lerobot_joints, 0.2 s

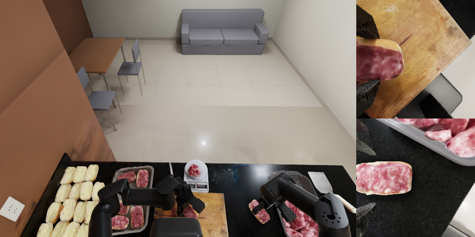R joints -138 -67 161 -102 94 -57 -13, 348 -472 55, 0 0 -100, -50 87 0, 83. L joints -69 23 -85 -118 -8 48 -83, 307 -61 88, -18 -19 -96, -72 69 0, 68. Camera -43 -23 1188, 70 3 -71, 3 -100 -1
{"right_j1.pos": -138.1, "right_j2.pos": -67.4, "right_j3.pos": 160.9, "right_j4.pos": -102.1, "right_j5.pos": 94.4, "right_j6.pos": -56.6, "right_j7.pos": -13.2, "right_grip.pos": 87, "left_j1.pos": -69.1, "left_j2.pos": 23.2, "left_j3.pos": -84.6, "left_j4.pos": -117.7, "left_j5.pos": -8.1, "left_j6.pos": 48.4, "left_j7.pos": -83.2, "left_grip.pos": 72}

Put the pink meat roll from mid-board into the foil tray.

{"right_j1.pos": -138.1, "right_j2.pos": -67.4, "right_j3.pos": 160.9, "right_j4.pos": -102.1, "right_j5.pos": 94.4, "right_j6.pos": -56.6, "right_j7.pos": -13.2, "right_grip.pos": 88, "left_j1.pos": -67.2, "left_j2.pos": 26.9, "left_j3.pos": -81.1, "left_j4.pos": -118.5, "left_j5.pos": -4.8, "left_j6.pos": 52.4, "left_j7.pos": -79.5, "left_grip.pos": 66}
